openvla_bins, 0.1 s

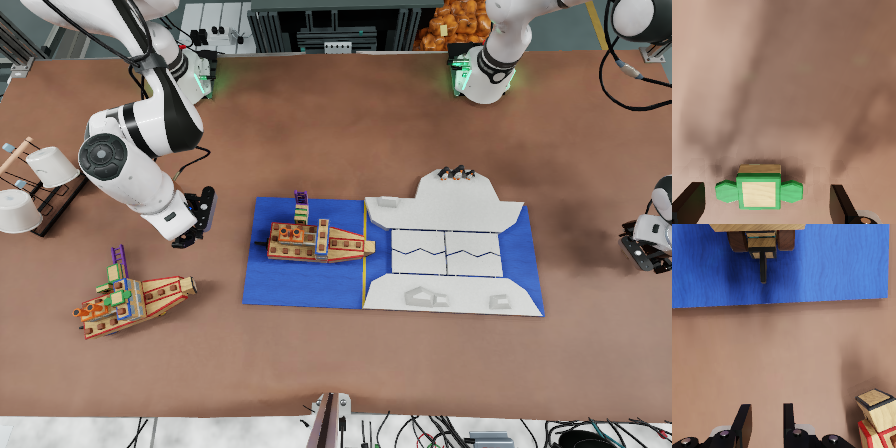R -343 17 808, 1 33 94, -7 94 -33, 26. L 852 73 930, 26 21 94, -36 -88 29, 88. Camera 936, -2 -33 -94

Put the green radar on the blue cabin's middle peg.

128 128 128 128 128 128 75 128 128 128 128 128 128 255
